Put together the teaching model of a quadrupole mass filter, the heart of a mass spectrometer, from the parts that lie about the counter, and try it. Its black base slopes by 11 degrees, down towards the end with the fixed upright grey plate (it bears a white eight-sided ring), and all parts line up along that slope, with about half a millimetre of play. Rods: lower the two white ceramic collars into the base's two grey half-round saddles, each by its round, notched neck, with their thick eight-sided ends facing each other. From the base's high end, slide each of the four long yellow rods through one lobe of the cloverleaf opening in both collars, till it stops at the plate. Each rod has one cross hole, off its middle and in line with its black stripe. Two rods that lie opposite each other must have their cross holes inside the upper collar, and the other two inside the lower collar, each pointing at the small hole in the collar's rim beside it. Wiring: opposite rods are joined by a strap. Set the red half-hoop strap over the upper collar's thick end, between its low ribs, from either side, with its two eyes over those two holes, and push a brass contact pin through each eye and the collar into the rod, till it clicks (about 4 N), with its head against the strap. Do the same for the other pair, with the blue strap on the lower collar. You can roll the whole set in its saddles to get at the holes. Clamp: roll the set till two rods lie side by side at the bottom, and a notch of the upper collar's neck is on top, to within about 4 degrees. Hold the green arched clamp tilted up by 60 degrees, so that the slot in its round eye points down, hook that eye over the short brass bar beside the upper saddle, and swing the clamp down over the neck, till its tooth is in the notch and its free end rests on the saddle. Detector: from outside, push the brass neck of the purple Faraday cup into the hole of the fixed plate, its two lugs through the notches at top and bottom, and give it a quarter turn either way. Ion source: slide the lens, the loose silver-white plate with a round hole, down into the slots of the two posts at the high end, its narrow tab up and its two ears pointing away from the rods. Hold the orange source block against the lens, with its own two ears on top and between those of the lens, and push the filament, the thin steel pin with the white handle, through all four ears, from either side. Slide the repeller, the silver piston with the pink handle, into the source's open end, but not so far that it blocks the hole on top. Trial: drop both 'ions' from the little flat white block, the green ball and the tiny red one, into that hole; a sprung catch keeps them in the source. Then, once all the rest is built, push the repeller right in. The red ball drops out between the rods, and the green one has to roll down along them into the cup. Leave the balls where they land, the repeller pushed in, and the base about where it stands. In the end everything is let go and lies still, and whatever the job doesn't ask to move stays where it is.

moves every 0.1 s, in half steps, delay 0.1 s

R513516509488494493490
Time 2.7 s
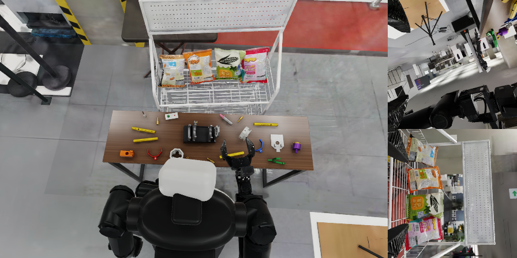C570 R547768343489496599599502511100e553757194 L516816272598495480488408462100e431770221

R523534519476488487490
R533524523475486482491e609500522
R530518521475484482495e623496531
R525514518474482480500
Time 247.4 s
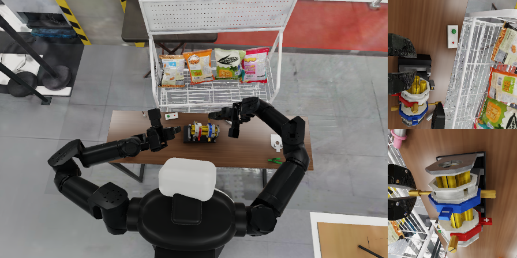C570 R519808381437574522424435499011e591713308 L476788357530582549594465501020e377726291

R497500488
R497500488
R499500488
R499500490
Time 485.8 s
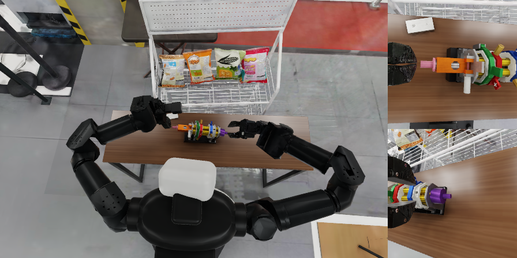C570 R542787354453584528491527404027e620697274 L465796362522598498497499400000e393721310

L477428506502500500540
L477428506502500500540
L484456504502498500538
L495482503502498501520
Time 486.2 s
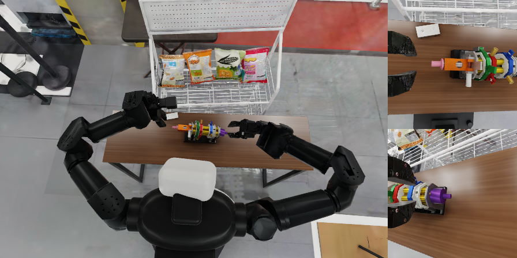C570 R542787354453584528491527404027e620697274 L461783363522597499497499400031e389715309

L500498498500500500509
hold
hold
hold
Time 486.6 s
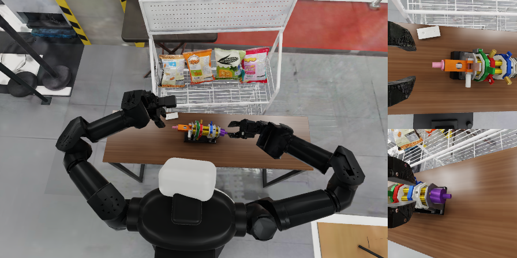C570 R542787354453584528491527404027e620697274 L461782363523597499497500400045e389714309

hold
hold
hold
hold
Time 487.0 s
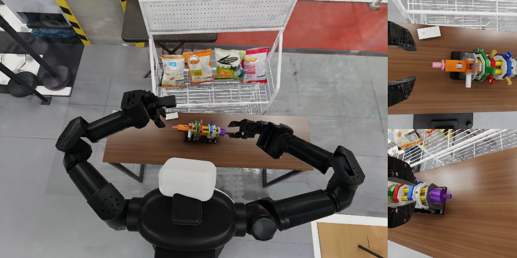C570 R542787354453584528491527404027e620697274 L461782363523597499497500400045e389714308

hold
hold
hold
hold
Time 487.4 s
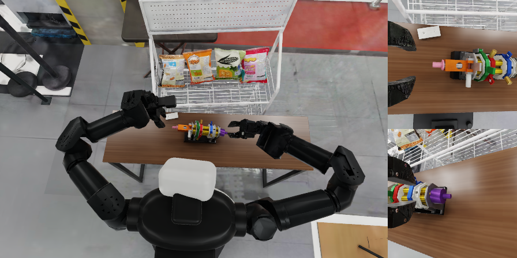C570 R542787354453584528491527404027e620697274 L461782363523597499497500400045e389714308

hold
hold
hold
hold
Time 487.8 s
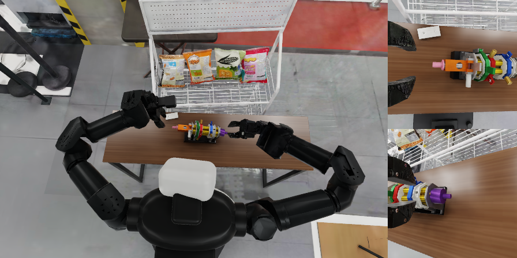C570 R542787354453584528491527404027e620697274 L461782363523597499497500400045e389714308

done
